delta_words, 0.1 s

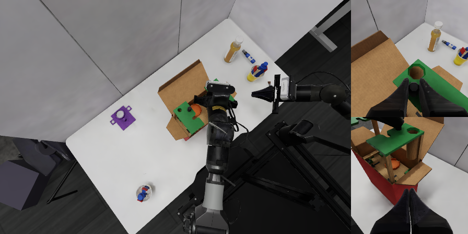R 312 644 218, -86 49 15, 17 0 99, 0. L 144 612 220, 10 63 77, 99 1 -13, 14. Camera 948, 1 98 20, 100 -1 0

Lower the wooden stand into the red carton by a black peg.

R right 0 tipaway 0 L left 2 down 28 away 2 tipaway 1 close 14
